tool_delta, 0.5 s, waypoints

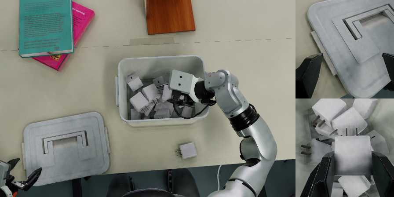R 68 811 249, -67 73 15, 19 -3 98, 41. L -347 874 49, 40 61 69, 92 -22 -33, 78. Camera 918, 0 96 28, 100 0 0

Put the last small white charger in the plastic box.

R523486468500507499515 L500500500500500500501
